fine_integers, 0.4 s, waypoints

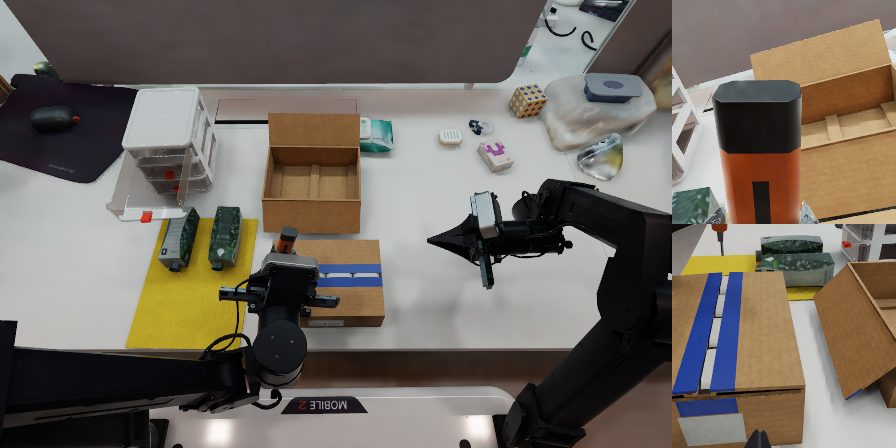R 298 -183 133, 7 98 -19, 100 -7 0, 0. L 254 75 172, 99 3 -10, 0 -96 -26, 24. Camera 0 -4 704, 50 -1 -86, -1 -100 1
29804,-18300,13319,-14061,-13100,-11574,0,25433,7459,17169,-21801,2617,-19608,2362

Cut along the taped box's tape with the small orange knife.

29797,-18299,13334,-14059,-13109,-11563,0,25039,7580,15753,-21293,2703,-20217,0
